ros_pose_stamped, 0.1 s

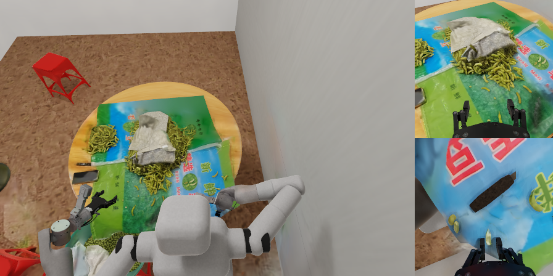R 207 -133 31, 7 6 -100, 92 -39 5, 20. L 258 418 243, 73 -35 -59, -41 -91 2, 70. Camera -83 -47 1302, 52 -3 -85, -6 -100 0
right_pose: {position: {x: 0.2071, y: -0.1328, z: 0.0315}, orientation: {x: -0.832, y: -0.553, z: -0.048, w: 0.005}}
right_gripper: {position: 0.0202}
left_pose: {position: {x: 0.2582, y: 0.4179, z: 0.2432}, orientation: {x: 0.872, y: -0.183, z: 0.442, w: 0.107}}
left_gripper: {position: 0.0700}

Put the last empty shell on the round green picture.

right_pose: {position: {x: 0.2039, y: -0.1345, z: 0.0252}, orientation: {x: -0.822, y: -0.568, z: -0.043, w: 0.008}}
right_gripper: {position: 0.0208}
